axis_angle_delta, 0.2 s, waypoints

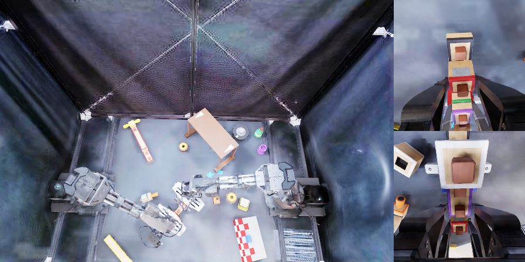R -60 31 74, -19 20 -96, -64 -77 -3, 31. L -106 70 66, 23 -9 -97, 63 78 8, 31. Camera -228 6 1245, 42 -3 -91, 1 -100 3

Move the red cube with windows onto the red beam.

right position: -0.4 -0.8 -1.4; rotation: -0.97 -0.01 0.23 2.1; gripper: 1.8
left position: -0.3 -1.1 2.7; rotation: -0.97 0.24 0.00 4.1; gripper: 1.8
